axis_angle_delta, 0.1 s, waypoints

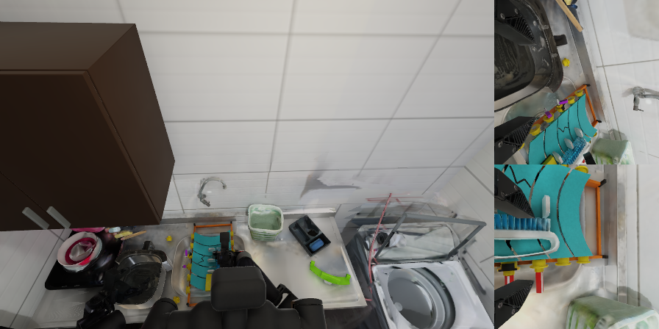R 403 62 130, 54 2 -84, 4 -100 0, 90. L 264 447 231, 74 -30 -60, -39 -92 -2, 103. Camera -107 -14 1352, 70 -3 -72, -1 -100 3

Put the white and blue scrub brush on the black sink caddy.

right position: 0.1 2.2 0.6; rotation: 0.03 -0.17 0.98 2.6; gripper: 9.2
